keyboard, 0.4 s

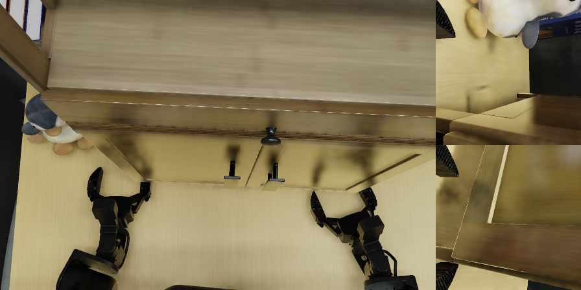R 298 1169 178, -28 36 89, 95 -1 31, 105. L -252 1176 225, 0 35 94, 100 -1 0, 105. Camera 1199, 0 97 23, 100 0 0

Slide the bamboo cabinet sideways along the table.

R> a8 r1 s3 q1 L> a8 w4
